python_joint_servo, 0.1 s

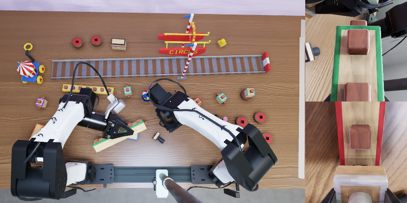R joints 42 96 58 -52 0 99, 206 -60 65, 0 1 -100, -83 -56 -1, 30. L joints -5 87 41 -68 68 52, 154 84 155, -20 -92 -34, -52 -19 83, 31. Camera 40 21 912, 28 -2 -96, 0 -100 2
right.servo_j([0.730, 1.678, 1.018, -0.907, -0.002, 1.720])
right.gripper.move(0.030)
left.servo_j([-0.084, 1.513, 0.716, -1.180, 1.185, 0.906])
left.gripper.move(0.031)

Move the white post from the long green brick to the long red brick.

right.servo_j([0.727, 1.678, 1.009, -0.899, -0.004, 1.714])
right.gripper.move(0.000)
left.gripper.move(0.000)
